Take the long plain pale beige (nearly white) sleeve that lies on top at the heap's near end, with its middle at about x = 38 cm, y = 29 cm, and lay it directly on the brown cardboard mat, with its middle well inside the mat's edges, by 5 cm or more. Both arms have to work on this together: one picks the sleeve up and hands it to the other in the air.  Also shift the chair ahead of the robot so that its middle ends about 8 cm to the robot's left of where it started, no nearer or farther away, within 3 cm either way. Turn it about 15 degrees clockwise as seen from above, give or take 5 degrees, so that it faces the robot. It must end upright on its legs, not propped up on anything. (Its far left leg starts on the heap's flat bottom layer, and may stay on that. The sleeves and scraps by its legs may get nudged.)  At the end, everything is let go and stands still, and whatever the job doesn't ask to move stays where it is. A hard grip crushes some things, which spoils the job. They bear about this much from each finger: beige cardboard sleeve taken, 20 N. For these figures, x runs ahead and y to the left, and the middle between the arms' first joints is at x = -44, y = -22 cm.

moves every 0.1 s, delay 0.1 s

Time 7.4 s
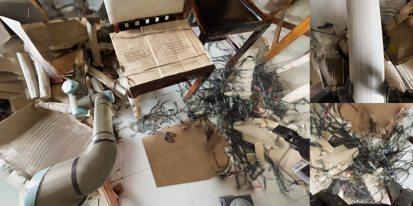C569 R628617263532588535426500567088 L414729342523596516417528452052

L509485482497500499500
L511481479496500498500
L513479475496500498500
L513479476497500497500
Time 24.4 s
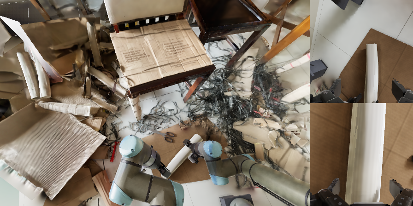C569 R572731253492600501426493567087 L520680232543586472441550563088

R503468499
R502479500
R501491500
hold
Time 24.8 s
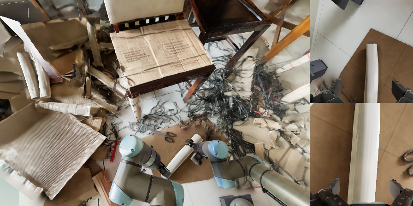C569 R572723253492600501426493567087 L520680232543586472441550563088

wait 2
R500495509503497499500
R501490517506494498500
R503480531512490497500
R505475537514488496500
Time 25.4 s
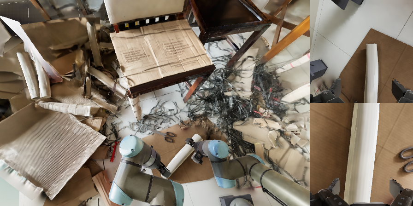C569 R573720258494600507422491561087 L520680232543586472441550563088

R505471543516487496500
R505472543516487496500
R505472543516487496500
R505472543516486496500
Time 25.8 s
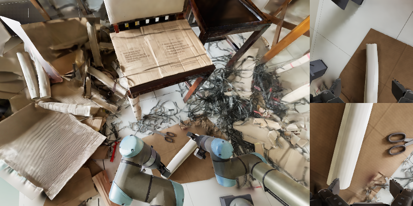C569 R574711271496597524413484547087 L520680232543586472441550563088

R505471543516486496500
R505472543516486496500
R505472543516487496500
R505473543516487496500
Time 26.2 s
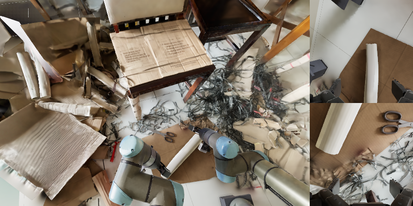C569 R576701286494590542406481528087 L520680232543586472441550563088

R505472542516487496500
R505472542516487496500
R504472542515487496500
R504473542515487496500
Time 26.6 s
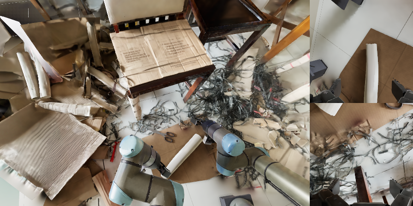C569 R578690302490581558402482508087 L520680232543586472441550563088

R504473543516486495500
R505472542516486496500
R504472542516486496500
R504472542515487496500
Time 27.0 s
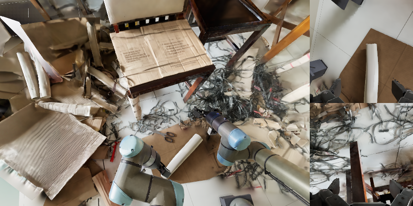C569 R579680317483568571402488488087 L520680232543586472441550563088

R504473542516487496500
R505473542515487496500
R504478534513489497500
R503482527510492497500
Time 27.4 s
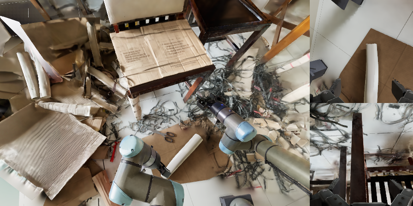C569 R581669333472553580405498468087 L520680232543586472441550563088

R501492513505496499500
R501497506
hold
hold
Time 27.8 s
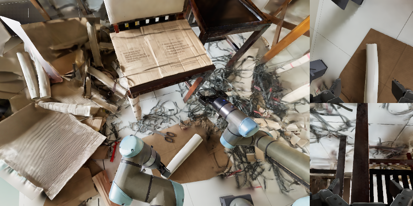C569 R581667337470550581406500465087 L520680232543586472441550563088

hold
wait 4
R499501504500500500487
R498503507500500500487
R497504512500500500487
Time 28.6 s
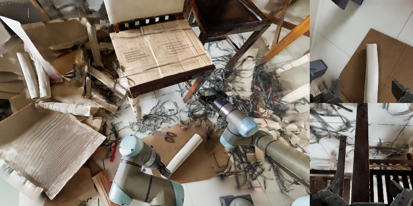C569 R581667337470550581406500465081 L520680232543586472441550563088

R496506513
R496504511
R496505511
R496504512
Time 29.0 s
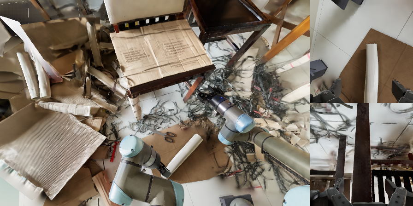C569 R580669341470550581406500465074 L520680232543586472441550563088

R496505512
R496504511
R496505512
R497504511
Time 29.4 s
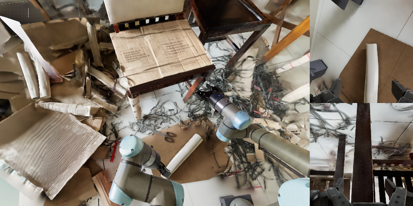C569 R578671345470550581406500465074 L520680232543586472441550563088

R496505511
R496505512
R496505512
R497503509
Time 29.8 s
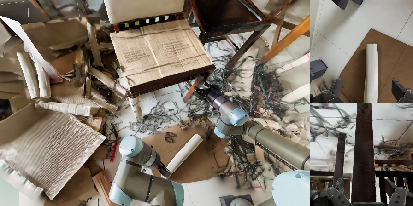C569 R577673350470550581406500465074 L520680232543586472441550563088

R497503507
R498502505500499499460
R499501503500499499460
R499499501500499500460
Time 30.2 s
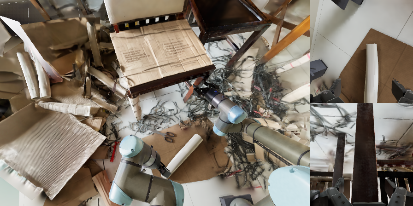C569 R576674352470550581406500465067 L520680232543586472441550563088

R500498501500500500460
R499497500500501500460
R498496499500501500460
R496495498500501500460
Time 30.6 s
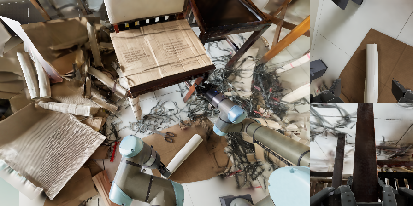C569 R576674352470551581406500465043 L520680232543586472441550563088

R494494496501501500460
R492492495501502500490
R490491494
R488491494501503500490
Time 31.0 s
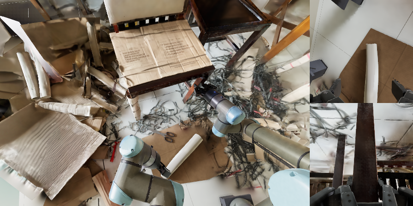C569 R575674351472551581405500468043 L520680232543586472441550563088

R487494492501503500490
R485495491501504500490
R486495491501504500490
R489494494
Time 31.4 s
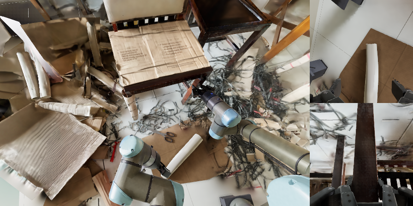C569 R572674348476552582404500472043 L520680232543586472441550563088

R489494494502502501490
R488495493502503501490
R489495494
R488496494501503500490
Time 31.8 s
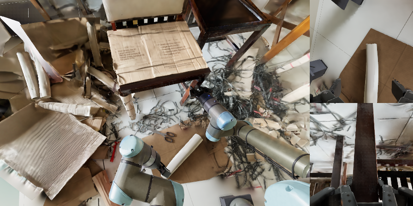C569 R567673345480551584403500476043 L520680232543586472441550563088

R488496493500503500490
R489496494
R489496494501502500490
R488496493501503500490
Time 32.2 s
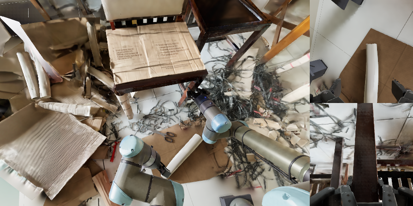C569 R565673343482551584402500480043 L520680232543586472441550563088

R489496494
R489497494501503500490
R488496494501503500490
R489496494
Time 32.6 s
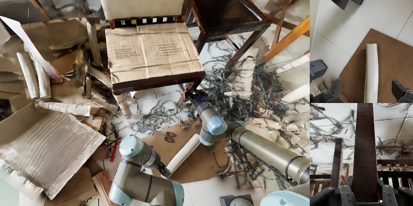C569 R562673341486551585401500483043 L520680232543586472441550563088

R489496495501502500490
R488496494501503500490
R489496495
R488496495501503500490
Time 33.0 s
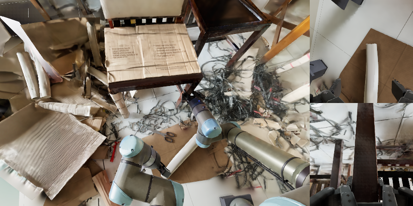C569 R558673339489551585401500487043 L520680232543586472441550563088

R488496495501503500490
R489496495
R490497495501502501490
R490498495501502501490
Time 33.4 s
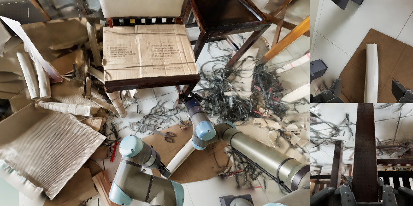C569 R555673337492551586400501491043 L520680232543586472441550563088

R488500494501503500490
R490501496
R494500499
R497499500
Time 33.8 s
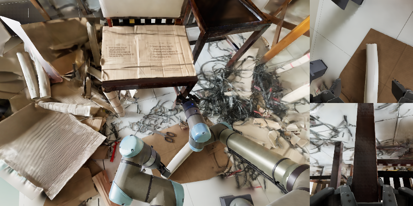C569 R552674335495550586400501494043 L520680232543586472441550563088

R498498500500500501540
R498498500500500501540
R498498500500500501540
R499497501501500500539
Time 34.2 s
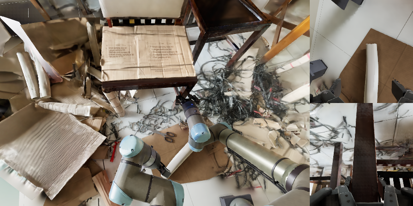C569 R551674335495551586400500494055 L520680232543586472441550563088

R499493494501500500527
R500489488501500500515
R501483477
R502480472
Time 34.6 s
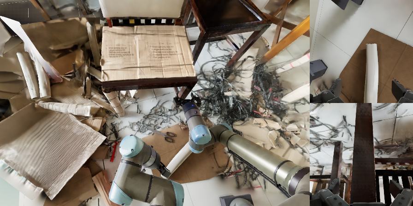C569 R551671332495550586400500494087 L520680232543586472441550563088

R502477467
R502478468
R501481473
R501486479
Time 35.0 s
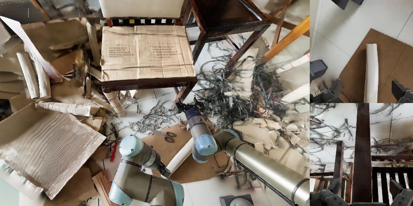C569 R552664321495550586400500494087 L520680232543586472441550563088

R501493489
R501497495
hold
hold
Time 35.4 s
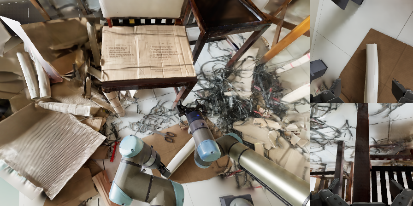C569 R552661317495550586400500494087 L520680232543586472441550563088

hold
hold
hold
hold
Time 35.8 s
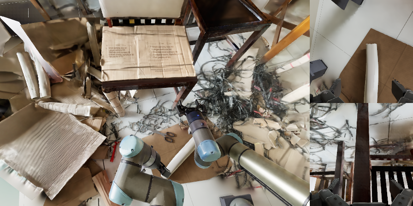C569 R552661317495550586400500494087 L520680232543586472441550563088

hold
hold
hold
hold
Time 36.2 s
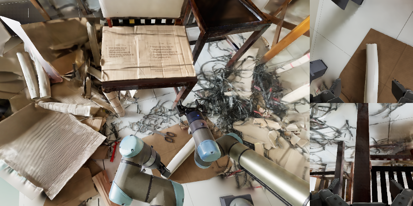C569 R552661317495550586400500494087 L520680232543586472441550563088

hold
hold
hold
hold
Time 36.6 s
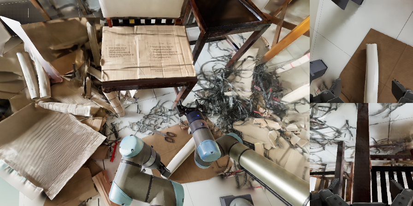C569 R552661317495550586400500494087 L520680232543586472441550563088

done
